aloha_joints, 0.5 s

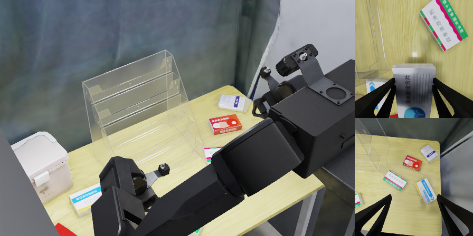R joints 3 17 1 -118 -14 -9 79, 369 -264 207, 57 0 -82, 0 -100 0, 99. L joints 31 -38 -46 79 11 -67 -37, 384 217 88, 6 -29 -96, -99 13 -10, 68. Camera -417 740 1270, 58 -47 -67, -63 -78 0
[0.547, -0.660, -0.803, 1.375, 0.197, -1.165, -0.638, 0.68, 0.049, 0.294, 0.025, -2.052, -0.244, -0.161, 1.372, 0.99]

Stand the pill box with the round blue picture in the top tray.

[0.540, -0.675, -0.800, 1.379, 0.199, -1.163, -0.642, 0.64, 0.049, 0.294, 0.025, -2.052, -0.244, -0.161, 1.372, 0.99]
